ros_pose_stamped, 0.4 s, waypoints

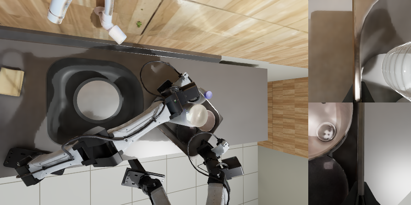R 270 -448 90, 54 -18 -82, -38 -92 -4, 4. L 463 -175 85, 46 -25 -85, -41 -91 5, 4. Camera 290 100 719, 12 -33 -94, 31 -88 35
right_pose: {position: {x: 0.2701, y: -0.4484, z: 0.0904}, orientation: {x: 0.936, y: -0.190, z: 0.294, w: 0.039}}
right_gripper: {position: 0.0044}
left_pose: {position: {x: 0.4630, y: -0.1752, z: 0.0846}, orientation: {x: 0.943, y: -0.193, z: 0.259, w: 0.079}}
left_gripper: {position: 0.0040}

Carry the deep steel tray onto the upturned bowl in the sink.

right_pose: {position: {x: 0.2706, y: -0.4346, z: 0.1265}, orientation: {x: 0.931, y: -0.204, z: 0.300, w: 0.047}}
right_gripper: {position: 0.0000}
left_pose: {position: {x: 0.4642, y: -0.1605, z: 0.1220}, orientation: {x: 0.938, y: -0.191, z: 0.274, w: 0.085}}
left_gripper: {position: 0.0000}
